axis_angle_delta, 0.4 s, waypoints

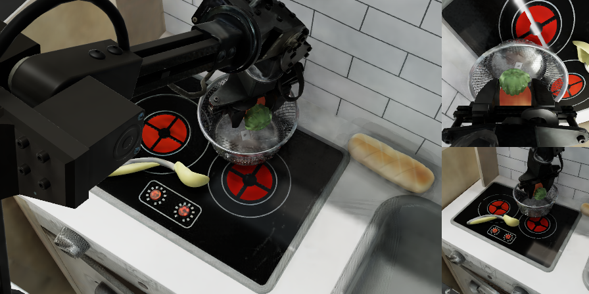R 353 -7 61, 11 17 -98, -83 55 0, 37. Camera 21 -168 606, 43 26 -86, 51 -86 0

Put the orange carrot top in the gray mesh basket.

position: 0.0 0.1 -1.8; rotation: 0.95 0.16 -0.27 0.7; gripper: 0.0
